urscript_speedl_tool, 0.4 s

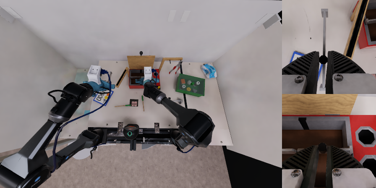R 51 604 316, -1 72 70, 100 -2 3, 12. L -213 502 222, 6 83 55, 99 1 -11, 12. Camera 691, 1 96 28, 100 -1 0

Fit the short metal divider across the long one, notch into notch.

speedl(in_tool([-0.022, 0.003, 0.023, 0.00, 0.03, 0.00]), a=5) # right
rq_move(255) # right
speedl(in_tool([0.000, 0.000, 0.000, 0.00, 0.00, 0.00]), a=5) # left
rq_move(255) # left
